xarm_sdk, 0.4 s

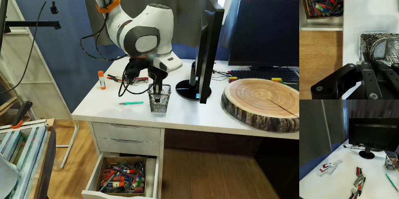R 506 241 95, 4 8 -100, 36 93 9, 5. Camera 314 -313 492, 23 79 -56, 96 -28 -1
arm.set_servo_cartesian([505.6, 241.2, 95.0, 174.8, 0.2, 159.0])
arm.set_gripper_position(48)

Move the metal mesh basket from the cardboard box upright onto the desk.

arm.set_servo_cartesian([502.9, 245.5, 94.8, 173.0, 0.6, 158.4])
arm.set_gripper_position(0)
